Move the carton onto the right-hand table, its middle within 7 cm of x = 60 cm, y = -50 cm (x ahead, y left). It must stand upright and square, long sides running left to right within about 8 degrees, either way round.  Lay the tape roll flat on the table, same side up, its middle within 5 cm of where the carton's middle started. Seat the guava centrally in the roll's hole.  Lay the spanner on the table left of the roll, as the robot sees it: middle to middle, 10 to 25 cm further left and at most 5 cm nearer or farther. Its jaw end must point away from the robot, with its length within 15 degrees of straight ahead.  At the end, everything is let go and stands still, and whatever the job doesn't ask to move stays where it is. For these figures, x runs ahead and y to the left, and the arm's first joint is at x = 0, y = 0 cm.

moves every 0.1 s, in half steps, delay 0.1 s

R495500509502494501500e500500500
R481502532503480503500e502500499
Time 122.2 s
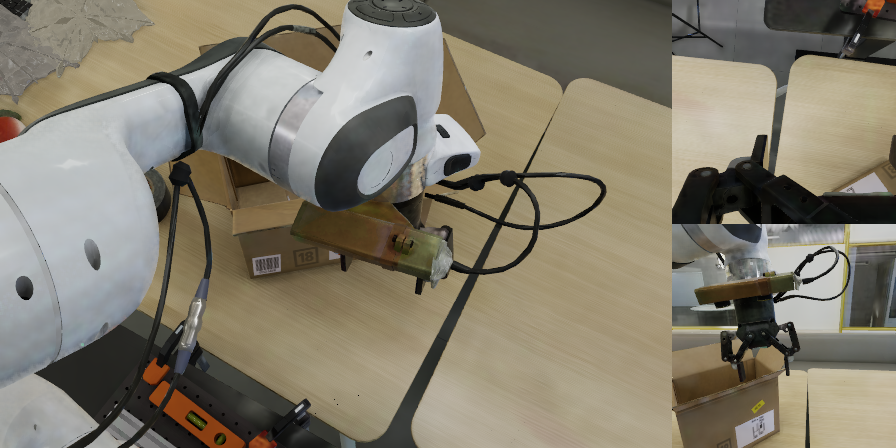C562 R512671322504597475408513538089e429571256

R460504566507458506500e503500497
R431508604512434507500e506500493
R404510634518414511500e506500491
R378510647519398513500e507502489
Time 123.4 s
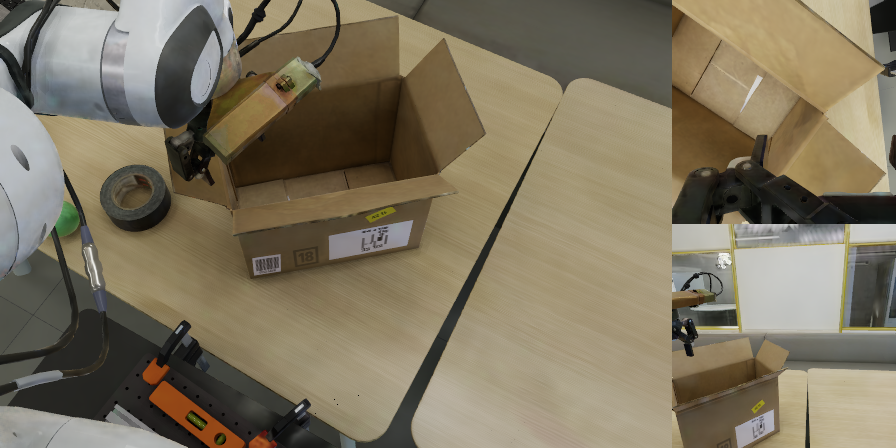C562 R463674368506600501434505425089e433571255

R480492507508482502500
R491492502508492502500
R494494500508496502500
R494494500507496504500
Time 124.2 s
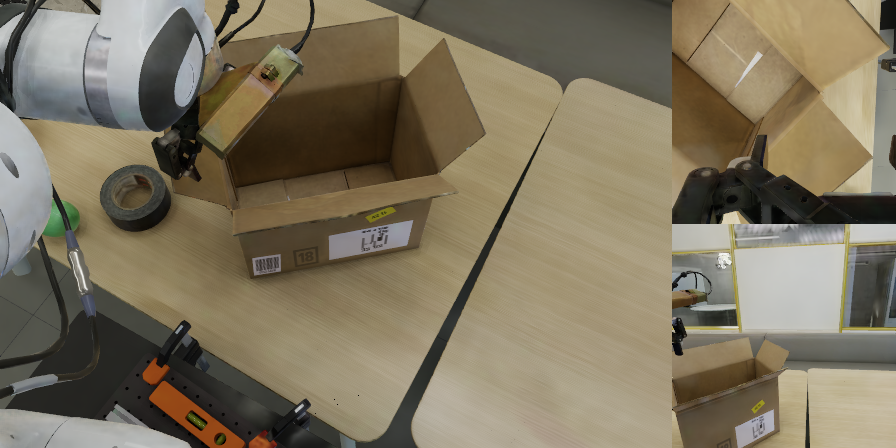C562 R459673369504600505442507418089e434571254

hold
hold
hold
hold
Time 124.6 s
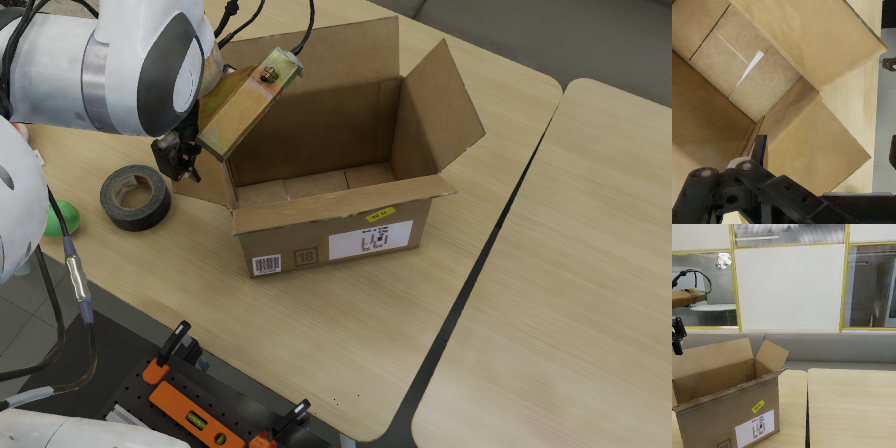C562 R459673369504600507442508419089e433572252

hold
R500530500498500499485
R500558500498502501485
R501586498498502501465
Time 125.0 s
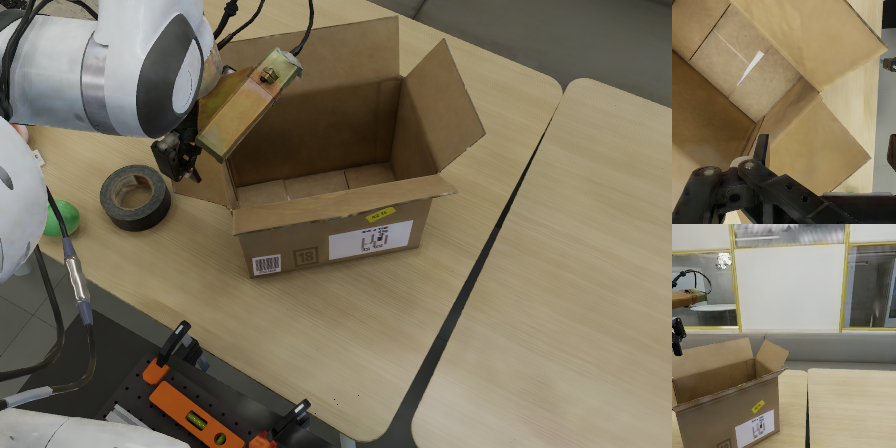C562 R458674369504600507443508419082e433571253

R501604498498502501475
R502608501498502499478
R502606501498502499482
R501602502498502499491
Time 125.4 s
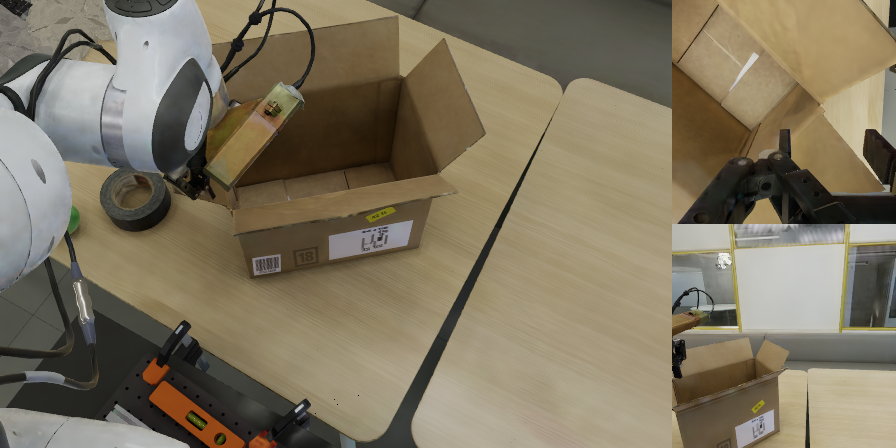C562 R458688368504600507442508419054e434571258

R501596502
R503592505
R503588505
R502584507
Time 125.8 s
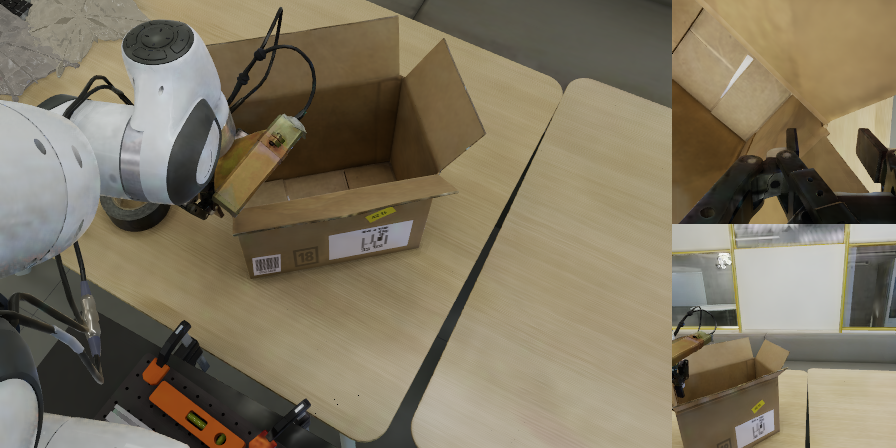C562 R458701367504600507442508419049e435570267

R502570507
R502556507
R502540507
R501530504
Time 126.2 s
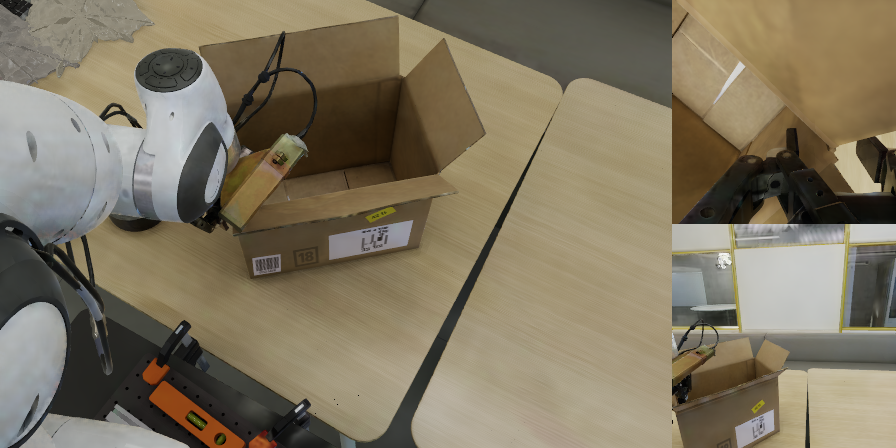C562 R458711368504600507442508419049e437571276

R501520504
R501514504
R501510504
R501508504
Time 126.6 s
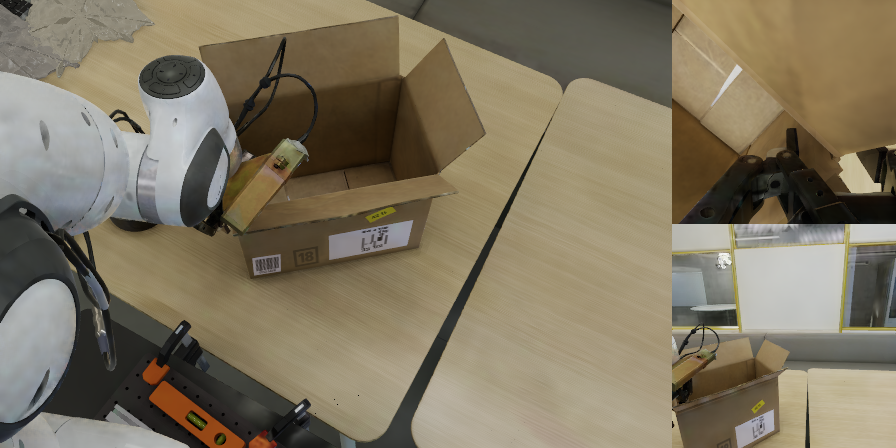C562 R458713368504600507442508419049e437571278

R501508504498502499460
R501508504498502499460
R501506504498502499460
R501504504500502500463
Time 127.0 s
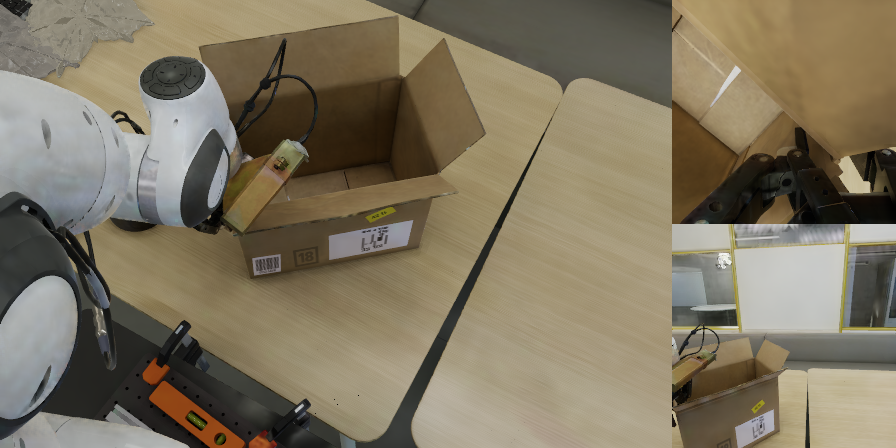C562 R458714368504600506442508419032e437571279

R500502506500502500472
R501500504500502500481
R499500504498500499482
R499500502498500499482
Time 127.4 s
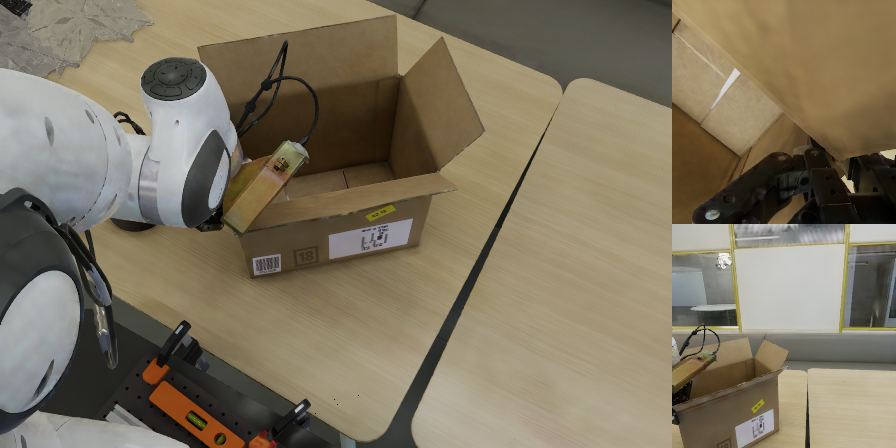C562 R459714368504600506442508419018e437571280

R499500502498500499482
hold
hold
hold
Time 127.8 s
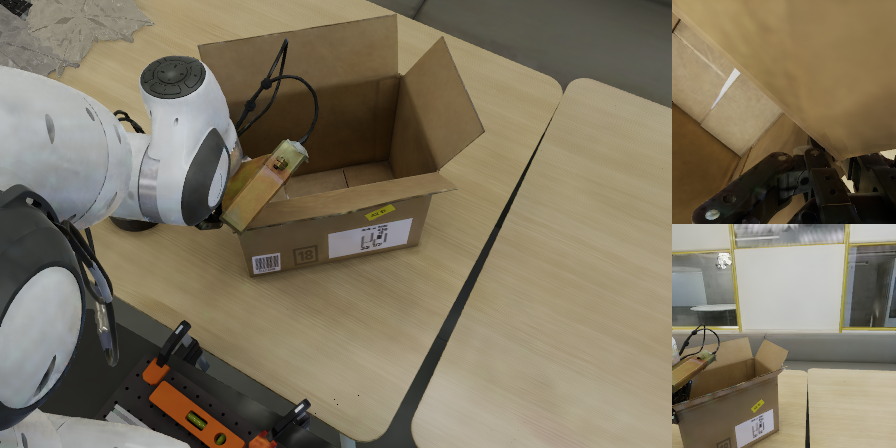C562 R458714369504600507441508420018e437571280

hold
R501496496
R501492496
R501472496
R501454496
R518424488
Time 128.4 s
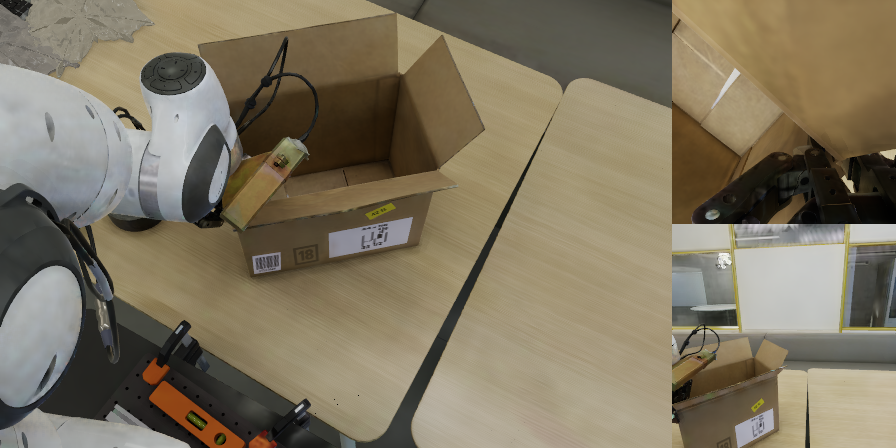C562 R459713369504600506441507419018e437571279

R532398480
R530408481
R523426485506496500490
R511450489509494498490
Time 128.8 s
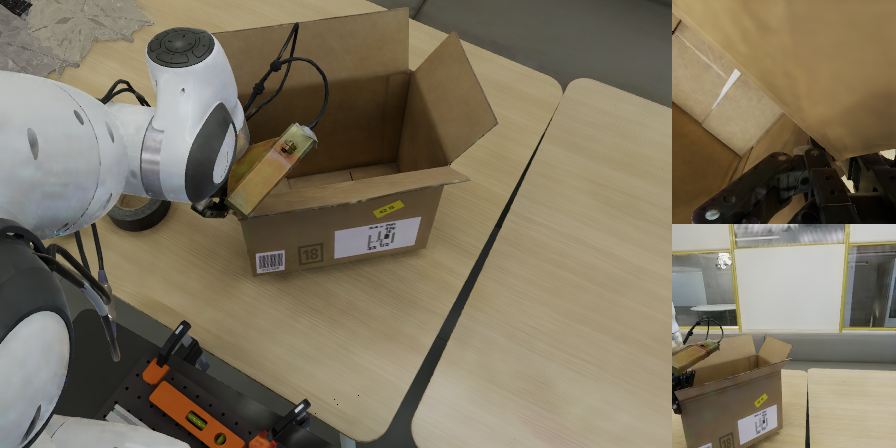C562 R462705368504600503440504420018e437571274

R505468491507494498490
R503476490504494499490
R503480490504494499490
R503480490504496499490
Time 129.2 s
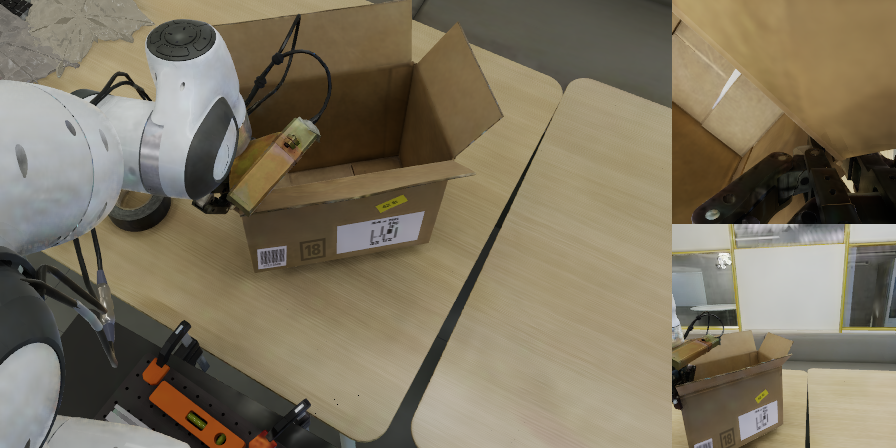C562 R462703368504600504441505420018e437570271

R502482492
R500488494
R499494496
hold
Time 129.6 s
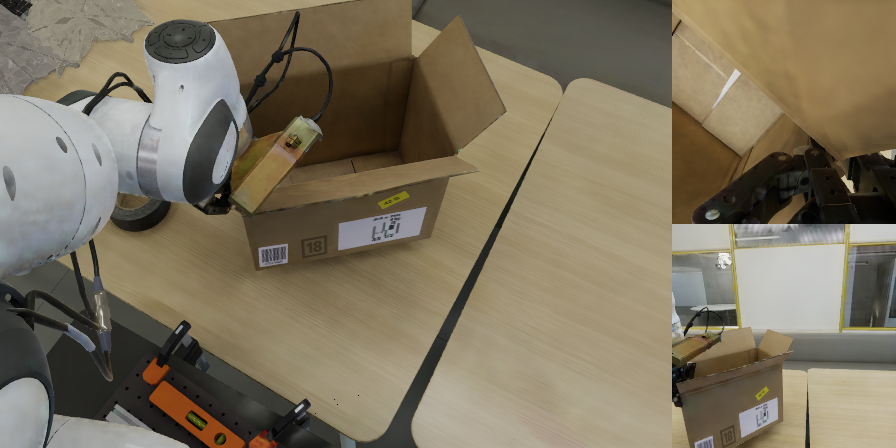C562 R463700367504600506442507419018e436570267

R498504501
R499504504
R501504504
R503504505
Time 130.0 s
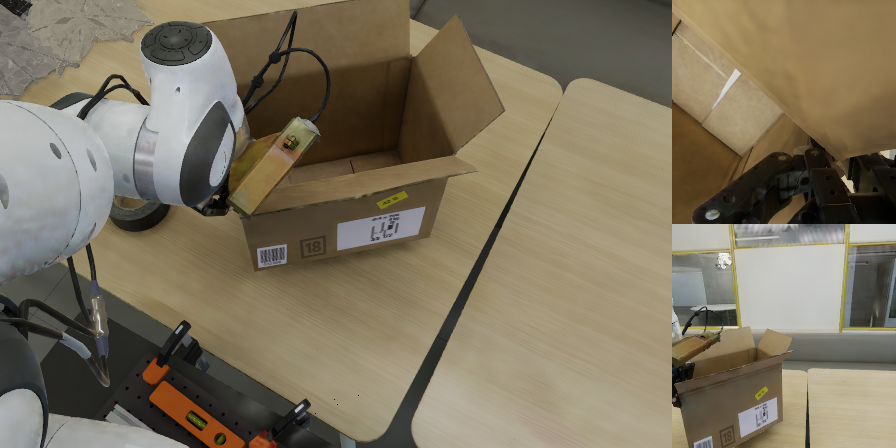C562 R462700366504600506442507419018e436570266

R503504505
R503504505
R501504504
R501504504
R500502506
R500502506
R500500506
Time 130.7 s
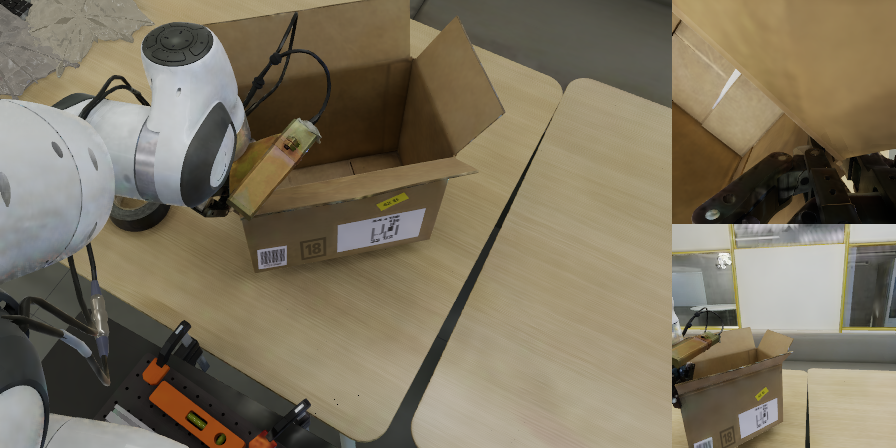C562 R463700366504600505442507419018e436570267

R500498506
R500498506
R499498504
hold
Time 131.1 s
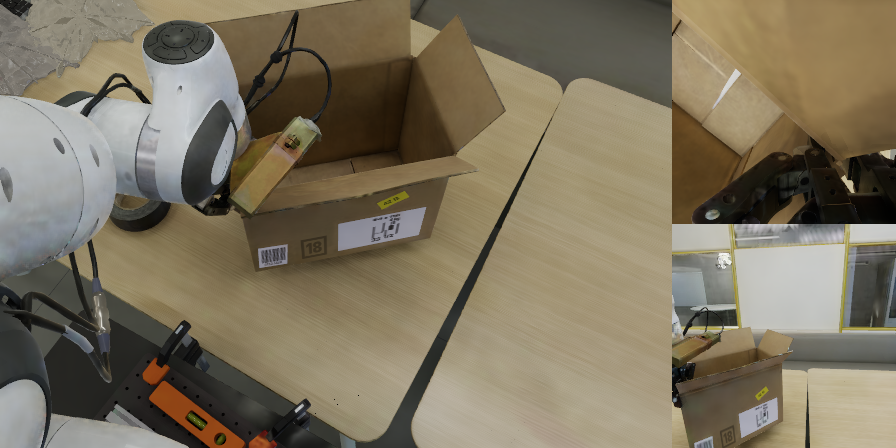C562 R463700367504600505442507419018e436570267

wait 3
R526502488500506500490
R553502479500512500490
R579502469500516500490
R595502461500518500490
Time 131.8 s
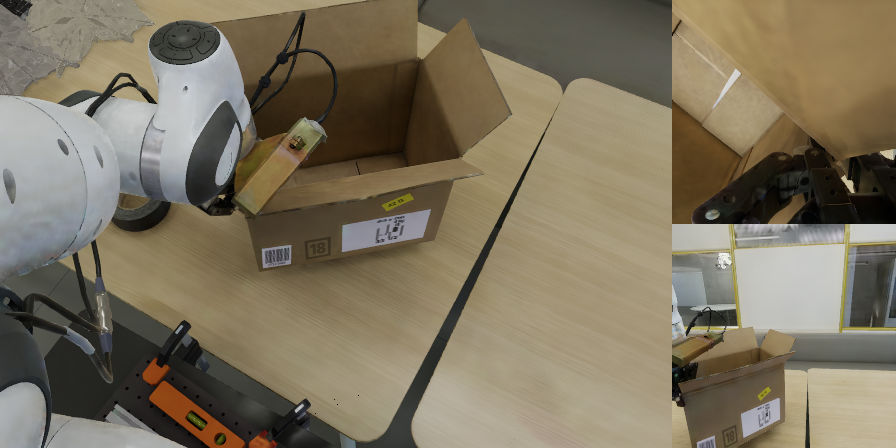C562 R466700366504600505440507421018e436570267

R600502458500518500490
R570502469500510500490
R570502471502508501490
R572502472502510501490
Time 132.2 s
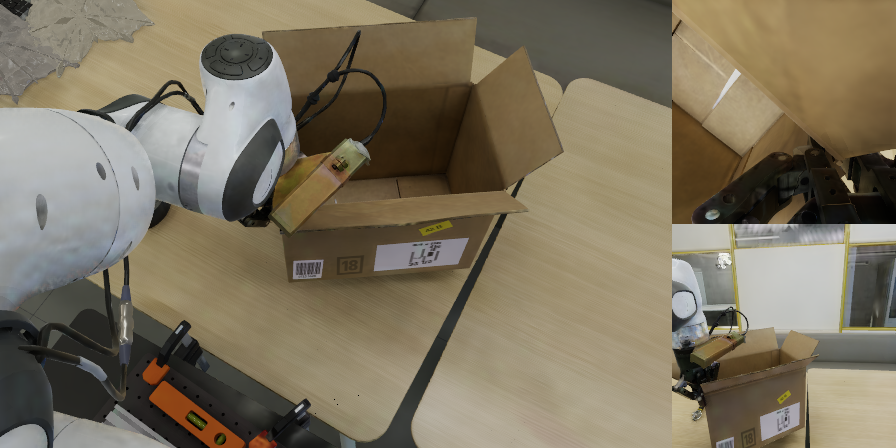C562 R479700361505600505432507427018e438570267

R585502467502512501490
R571502475501508498490
R575502475501508498490
R577502475501508498490
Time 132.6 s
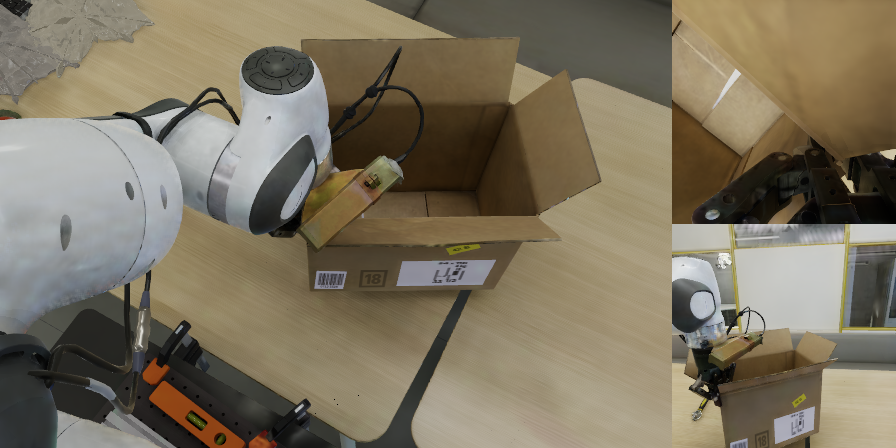C562 R489700356505600504426507433018e439570267

R588502472502510501490
R572502478502508501490
R577502475500508500490
R579504476500510500490
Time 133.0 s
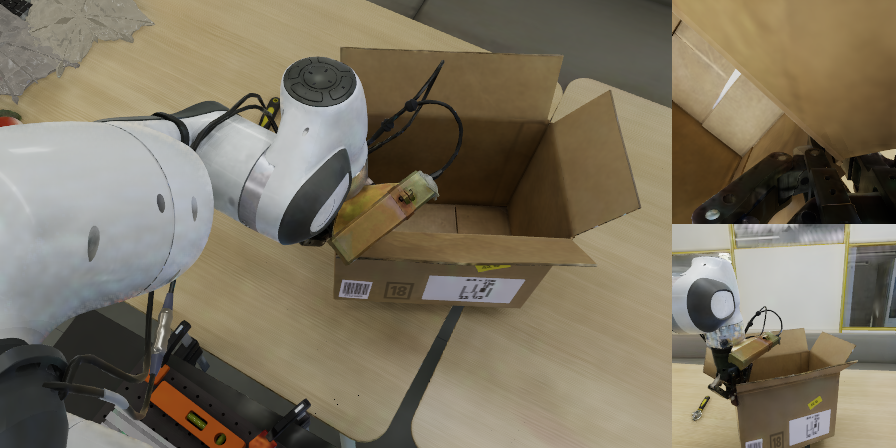C562 R500700352506600504422507438018e441571268

R589504470500512500490
R570504477500508500490
R573504474502510501490
R575504475502510501490
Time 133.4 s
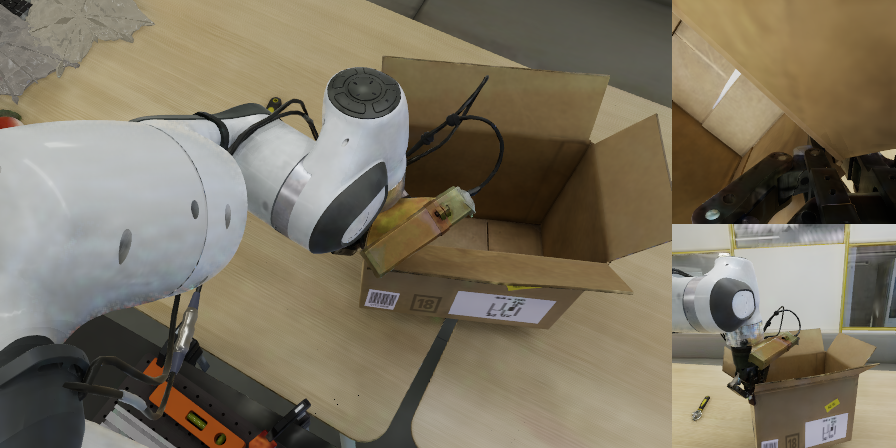C562 R511700348506600503418507443018e443571270

R586504471502512501490
R568504479501508502490
R572504478503510503490
R574504478503512503490
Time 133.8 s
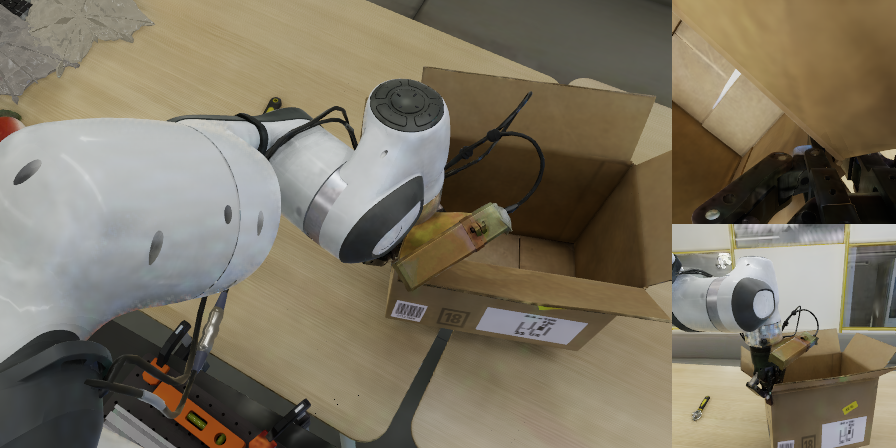C562 R522700344508600503415508449018e446571273

R586504473503514503490
R568504479501510502490
R570504477501510502490
R573504476501512504490
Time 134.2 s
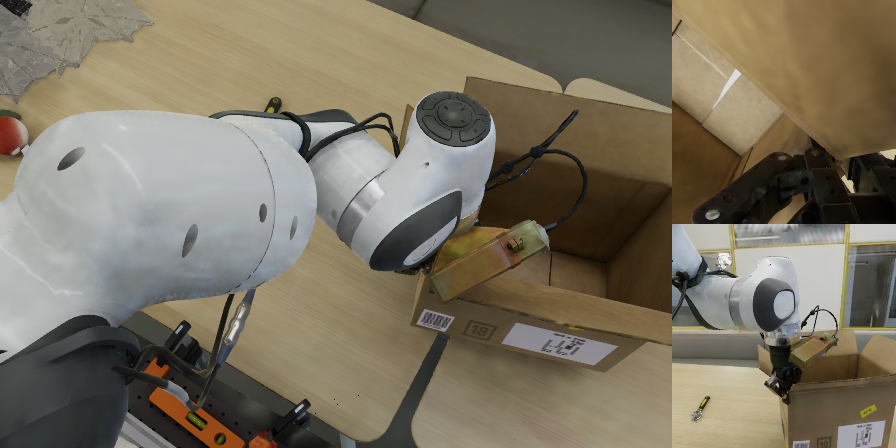C562 R532700340508600502411508455018e449572277

R584504473503514505490
R566502478503510505490
R571504475501510504490
R573504474501512504490
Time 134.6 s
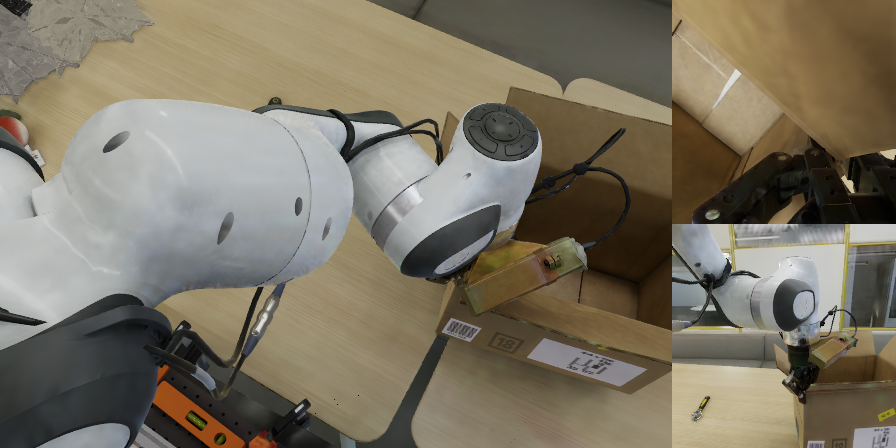C562 R543701336508600502408509461018e453574281

R584502471501514504490
R566502476501510504490
R573502476501510502490
R575504476503512503490
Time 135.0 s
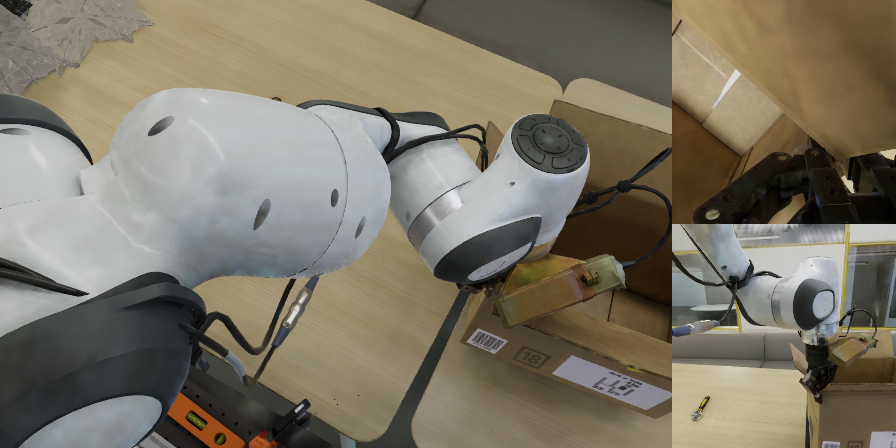C562 R552701332508600501406508467018e456575285

R586502471503514503490
R568502477503510505490
R573510476501510504490
R575520476501512504490
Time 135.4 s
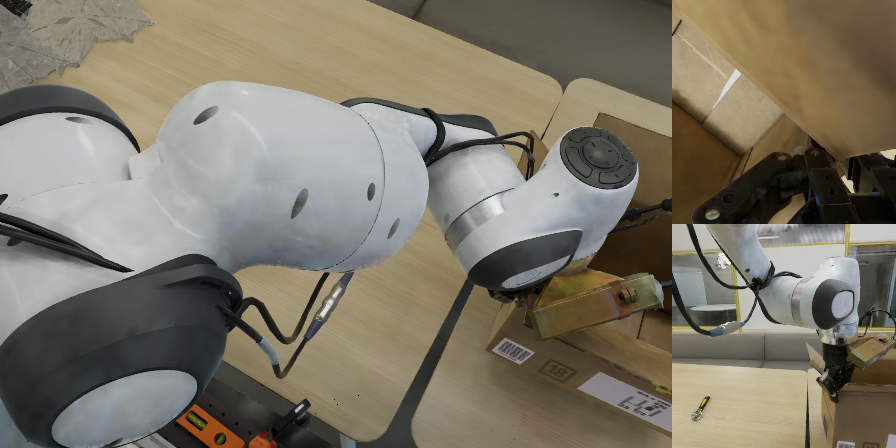C562 R564701328509600501404508475018e462579289

R574524478501510502490
R561544481501508502490
R547560486503504503490
R528562495
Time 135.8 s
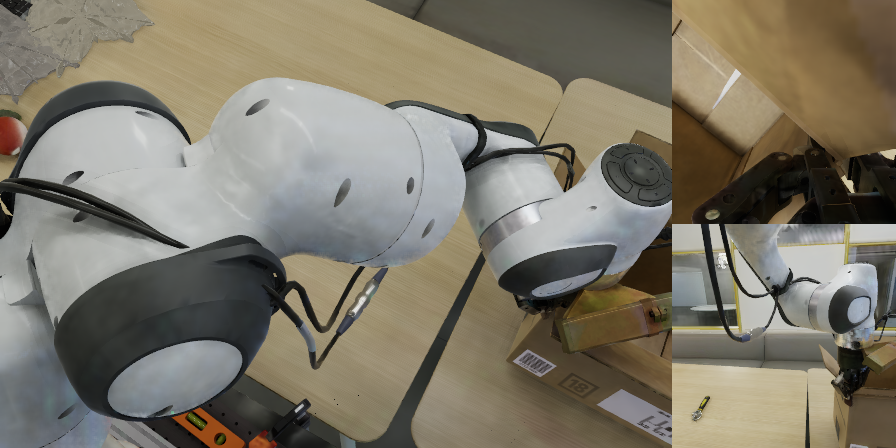C562 R572705324508600500402508481018e468583294

R520556501
R517538507
R515524506
R511512505504498499527
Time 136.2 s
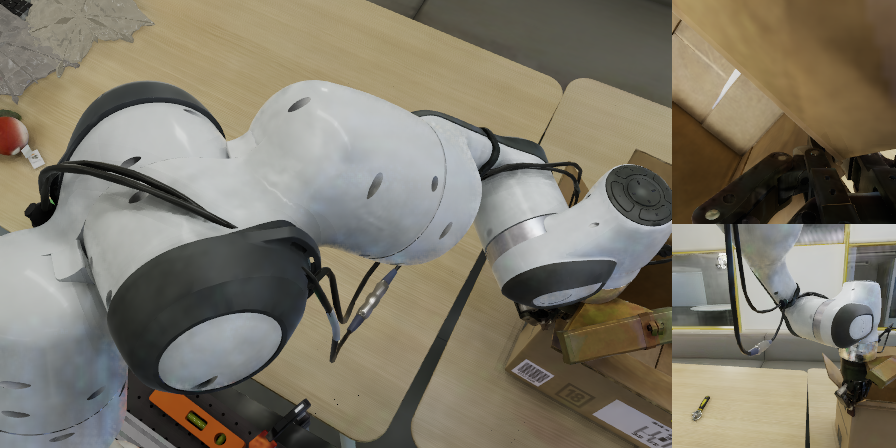C562 R574712324506600499402506482018e472586297

R508510502504498499527
R506510502504498499527
R504512499504498499519
R504512499504498499510
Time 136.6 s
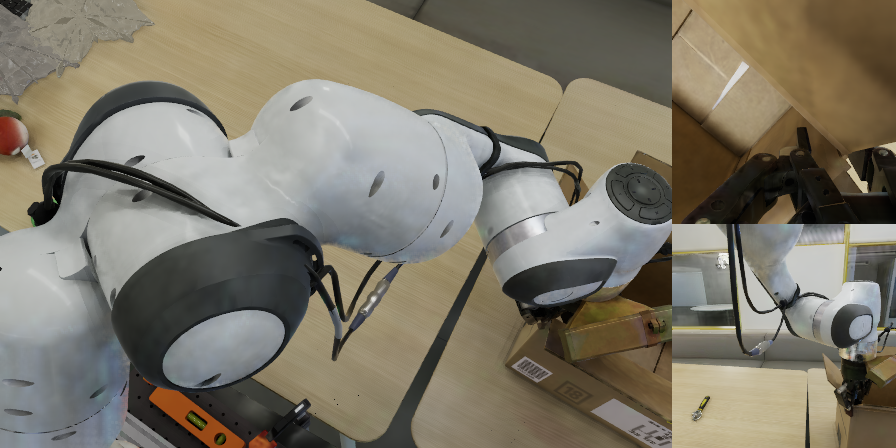C562 R575712324507600499402507482038e472587298

R502514499
R501512498
R499510498
R498506499
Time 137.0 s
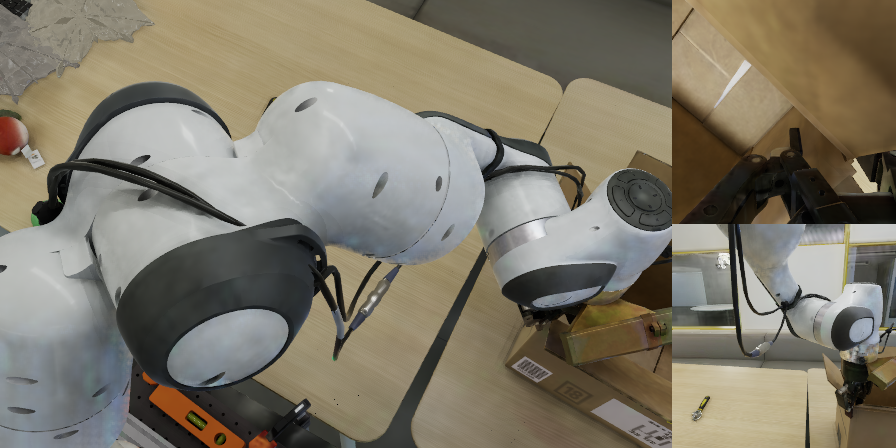C562 R576713324507600501402507481045e473587298

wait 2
R496498499
R496498499
R494472498
R492448498
R486402496
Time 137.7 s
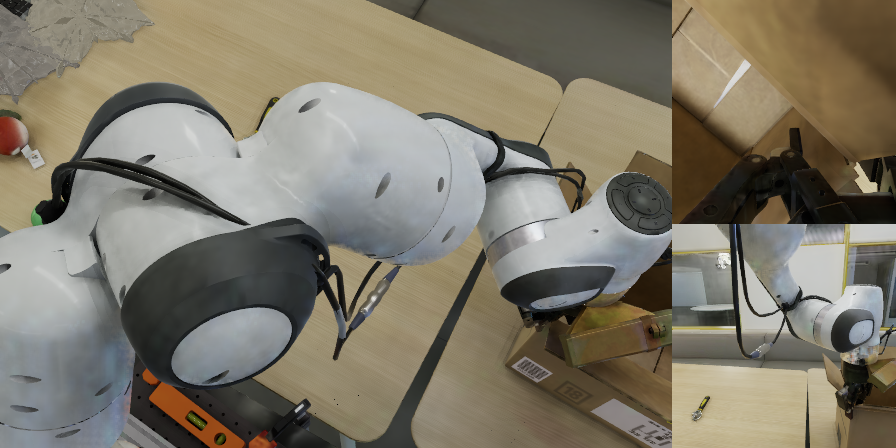C562 R576714324507600501402508481045e473588298

R477364492
R446346484497502503509
R419340478497504505509
R389364472497504505514
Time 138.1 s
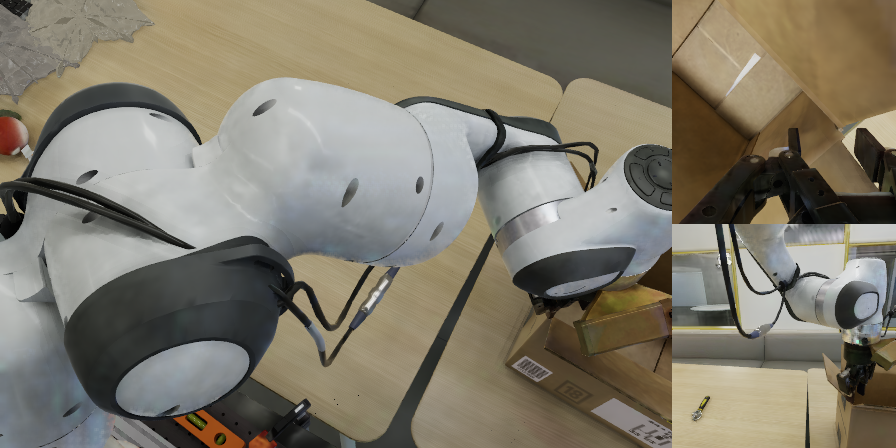C562 R575698325509600503403510479050e467582292

R368394467497504505506
R388438470497506505506
R418470474497506505500
R448490476497506503500
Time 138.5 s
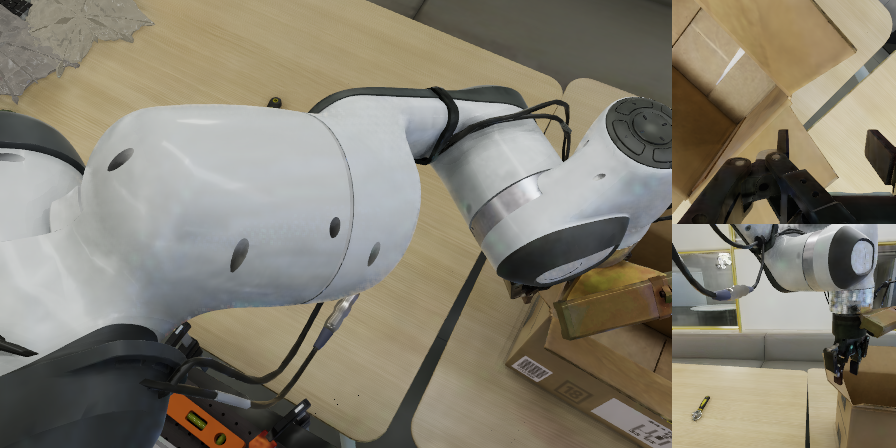C562 R563682324509600503403509479060e456574279

R469500477495506503500
R478502480493506502500
R484500483493504502500
R487496488496504501500
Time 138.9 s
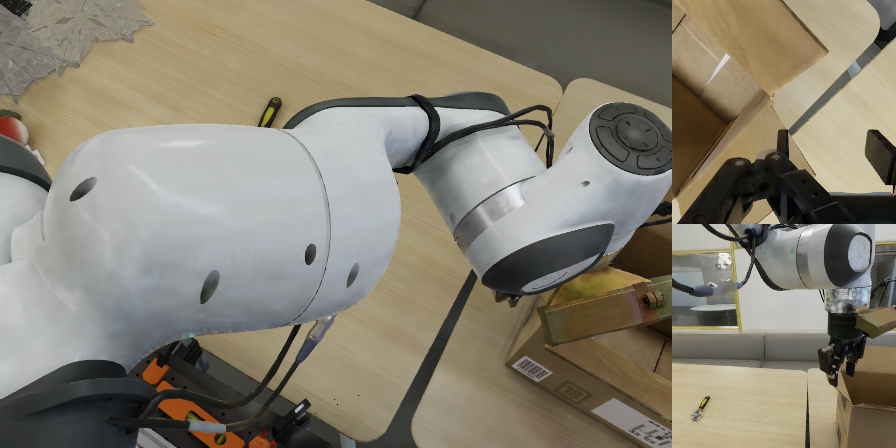C562 R560682322508600503402508480061e453573275

R489494493
R493494494
R495496497
hold
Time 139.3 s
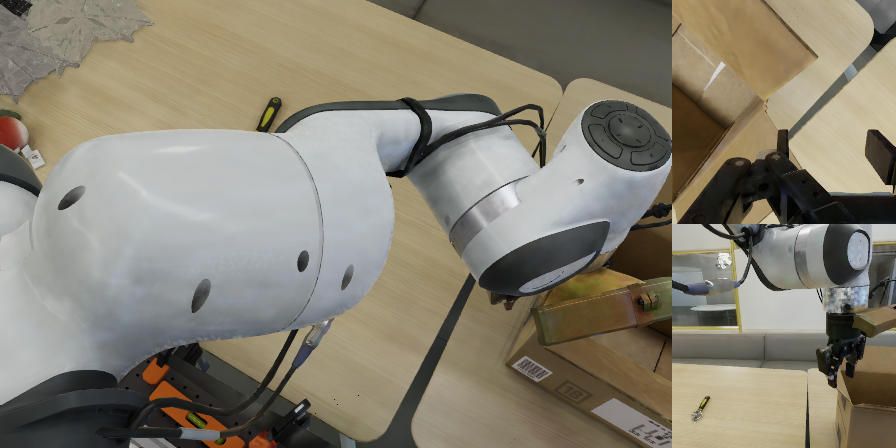C562 R558682321508600501402508481061e452573274

hold
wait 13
R498504514500498500500e504502509
R487512550500494500500e506504522
R463526606499486502500e508506541
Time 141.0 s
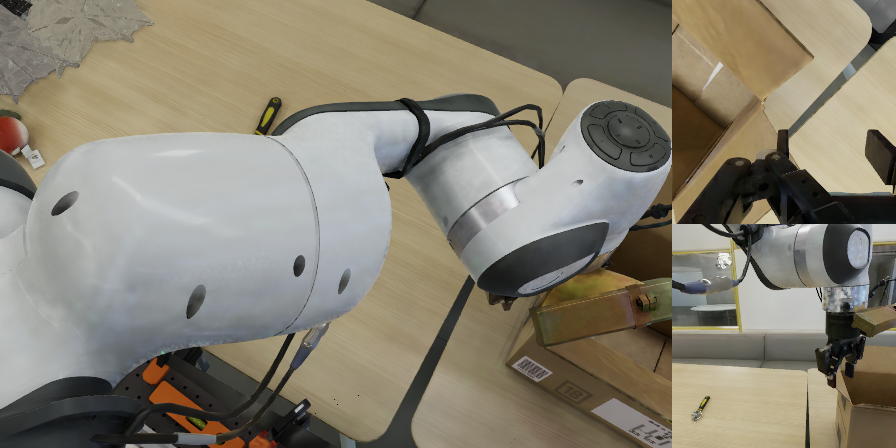C562 R557682321507600502402507481061e452573274

R431546666499480502500e508512564
R393564722502474501500e505518588
R419554679502480501500e505516576
R389566698502478499500e497520590
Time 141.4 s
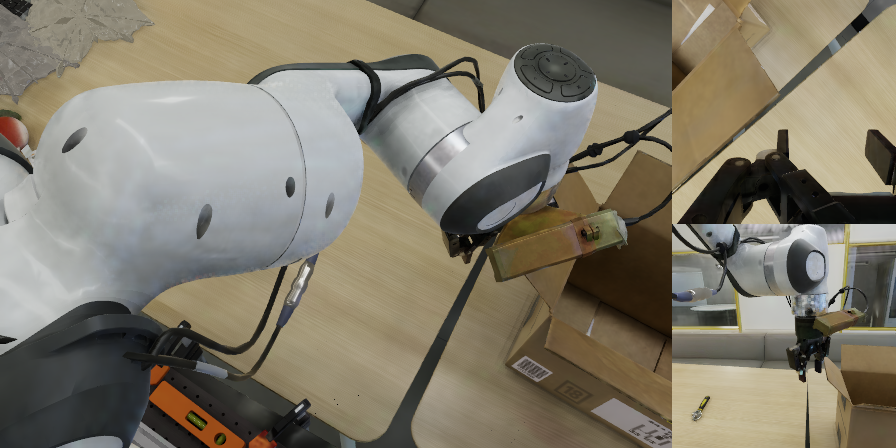C562 R545687344506600501405506469061e451574281

R350578712504472501500e485526602
R381560667506480502500e485522579
R325576691504474501500e468528595
R273592698504470501500e449536604
